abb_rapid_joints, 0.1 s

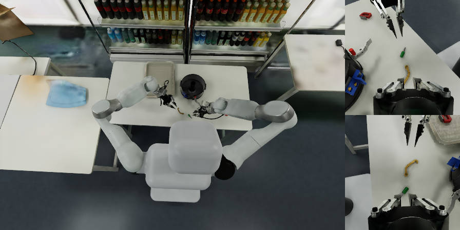R joints -118 -45 52 114 74 -8 -18, 389 -114 71, 10 49 -86, 98 -18 0, 18. L joints -16 -50 65 -83 -30 -1 65, 441 26 74, -24 -57 -79, -86 49 -9, 21. Camera -42 17 1303, 32 2 -95, 3 -100 -1
T_ROB_R: MoveAbsJ [-117.9,-45.4,51.7,114.3,73.5,-8.1,-17.9], vmax, fine, tool0;
T_ROB_R: g_MoveTo 18.0;
T_ROB_L: MoveAbsJ [-15.7,-49.8,64.7,-83.1,-30.5,-1.5,64.9], vmax, fine, tool0;
T_ROB_L: g_MoveTo 21.3;

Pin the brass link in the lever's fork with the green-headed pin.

T_ROB_R: g_MoveTo 18.4;
T_ROB_L: MoveAbsJ [-17.2,-56.2,66.2,-76.9,-28.0,-5.5,70.1], vmax, fine, tool0;
T_ROB_L: g_MoveTo 21.9;
